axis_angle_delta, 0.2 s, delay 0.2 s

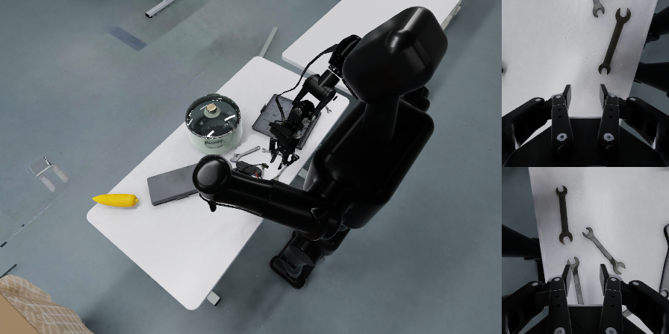R 284 -17 84, 5 44 -90, 99 -11 1, 40. L 276 193 74, 10 -18 -98, -95 -31 -4, 43. Camera -53 507 1113, 34 -37 -86, -75 -66 -1

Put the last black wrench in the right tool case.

right position: -1.7 5.2 -1.3; rotation: -0.30 0.15 0.94 4.2; gripper: 4.1
left position: 1.1 5.0 0.8; rotation: -0.15 -0.14 0.98 9.4; gripper: 4.4
